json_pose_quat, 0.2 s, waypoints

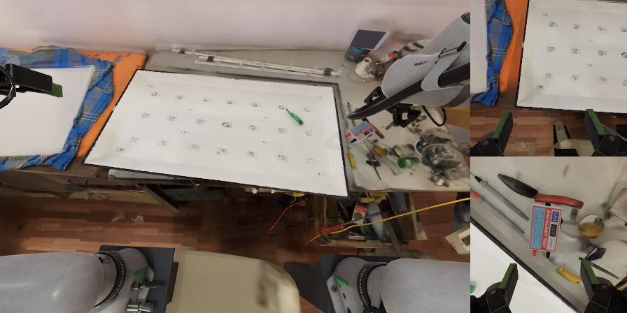R 503 -465 131, 7 -4 -100, -72 -69 -2, 80. L 347 413 411, 49 2 -87, 2 -100 -2, 91. Camera 69 -1 706, 44 4 -90, 4 -100 -2
{"right": {"position": [0.503, -0.465, 0.131], "rotation": [0.008, 0.918, -0.394, 0.039], "gripper": 0.080}, "left": {"position": [0.347, 0.413, 0.411], "rotation": [0.011, -0.967, -0.008, -0.254], "gripper": 0.091}}

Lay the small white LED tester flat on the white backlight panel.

{"right": {"position": [0.526, -0.469, 0.087], "rotation": [-0.001, 0.885, -0.466, 0.002]}}
